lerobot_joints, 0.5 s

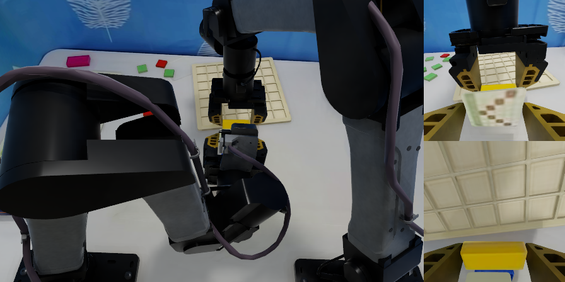R joints 31 119 88 -64 -2 31, 310 -36 32, -11 -1 -99, 0 -100 1, 59. L joints -74 113 28 57 -71 -25, 238 -29 61, 99 -1 -14, -2 -100 -5, 56. Camera -81 -12 539, 55 4 -83, 4 -100 -3
{"right_j1.pos": 30.7, "right_j2.pos": 119.1, "right_j3.pos": 87.8, "right_j4.pos": -64.4, "right_j5.pos": -2.3, "right_j6.pos": 30.8, "right_grip.pos": 62, "left_j1.pos": -74.1, "left_j2.pos": 112.9, "left_j3.pos": 27.6, "left_j4.pos": 56.7, "left_j5.pos": -71.5, "left_j6.pos": -24.6, "left_grip.pos": 60}

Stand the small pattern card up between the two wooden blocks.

{"right_j1.pos": 31.1, "right_j2.pos": 119.4, "right_j3.pos": 86.6, "right_j4.pos": -64.2, "right_j5.pos": -2.8, "right_j6.pos": 31.7, "right_grip.pos": 59, "left_j1.pos": -74.1, "left_j2.pos": 112.9, "left_j3.pos": 27.6, "left_j4.pos": 56.7, "left_j5.pos": -71.5, "left_j6.pos": -24.6, "left_grip.pos": 57}
